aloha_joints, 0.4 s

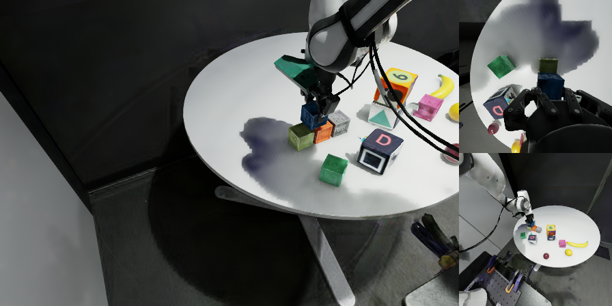R joints 7 51 2 -94 -4 145 102, 664 96 104, 0 -1 -100, 100 -1 0, 49. Camera 149 559 649, 65 -25 -72, -43 -90 -7
[0.117, 0.888, 0.030, -1.648, -0.070, 2.533, 1.789, 0.55]

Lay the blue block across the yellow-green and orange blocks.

[0.114, 0.909, 0.034, -1.624, -0.061, 2.533, 1.788, 0.09]
